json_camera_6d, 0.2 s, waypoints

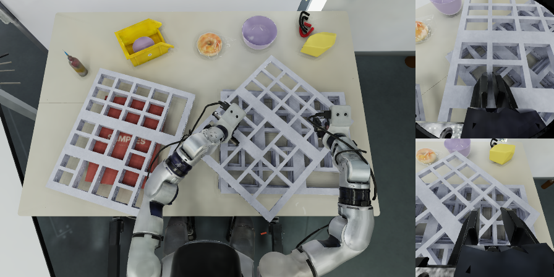R 335 -57 762, -1 -58 81, 100 -2 0, 34. L 89 -55 814, 52 -36 78, 73 67 -17, 8. Camera 880, -1 -26 -97
{"right": {"position": [0.335, -0.057, 0.762], "rotation": [-0.015, -0.811, -0.585, 1.000, -0.017, -0.003], "gripper": 0.034}, "left": {"position": [0.089, -0.055, 0.814], "rotation": [0.456, -0.653, -0.605, 0.725, 0.666, -0.173], "gripper": 0.008}}

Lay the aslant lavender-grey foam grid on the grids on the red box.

{"right": {"position": [0.336, -0.057, 0.762], "rotation": [-0.016, -0.812, -0.584, 1.000, -0.018, -0.003], "gripper": 0.035}, "left": {"position": [0.059, -0.072, 0.803], "rotation": [0.413, -0.655, -0.632, 0.741, 0.646, -0.184], "gripper": 0.000}}
